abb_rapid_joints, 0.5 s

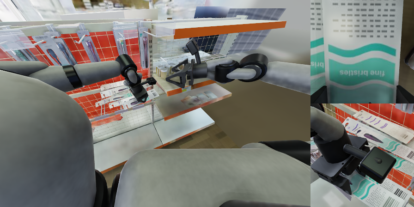R joints 39 115 84 -141 116 15 -19, 435 -12 1021, 36 88 -31, 93 -38 0, 89. L joints -61 55 -59 -118 50 68 -16, 480 139 836, 24 -16 -96, -84 -52 -13, 50. Torso joints 619. Base. Camera 64 61 1222, 69 0 -72, -1 -100 0
T_ROB_R: MoveAbsJ [39.5,115.4,83.5,-141.3,116.0,14.9,-18.5], vmax, fine, tool0;
T_ROB_R: g_MoveTo 89.0;
T_ROB_L: MoveAbsJ [-61.3,54.7,-59.1,-118.2,49.5,68.2,-16.1], vmax, fine, tool0;
T_ROB_L: g_MoveTo 50.0;
Set_torso [618.9];
Set_base [0.0,0.0,0.0];

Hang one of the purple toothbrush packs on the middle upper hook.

T_ROB_R: MoveAbsJ [42.0,112.7,83.5,-142.2,115.2,10.5,-19.8], vmax, fine, tool0;
T_ROB_L: MoveAbsJ [-64.4,55.4,-59.5,-119.1,47.9,68.9,-20.1], vmax, fine, tool0;
T_ROB_L: g_MoveTo 43.1;
